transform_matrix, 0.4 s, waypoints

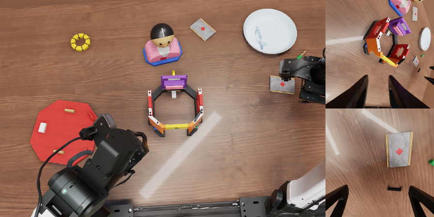R 327 -365 104, 4 -1 -100, 95 -31 4, 84. L 181 114 192, 56 -35 -75, 42 -67 62, 29. Camera 30 52 850, 33 0 -94, -6 -100 -2
right matrix: 0.305 0.952 0.036 0.327 0.952 -0.305 -0.007 -0.365 0.004 0.036 -0.999 0.104; gripper: 0.084
left matrix: 0.717 0.419 0.558 0.181 0.660 -0.665 -0.349 0.114 0.225 0.618 -0.753 0.192; gripper: 0.029

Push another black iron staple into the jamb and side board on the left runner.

right matrix: 0.392 0.919 0.036 0.357 0.920 -0.392 -0.001 -0.468 0.013 0.033 -0.999 0.077
left matrix: 0.717 0.418 0.558 0.181 0.660 -0.665 -0.349 0.114 0.226 0.618 -0.753 0.192; gripper: 0.030
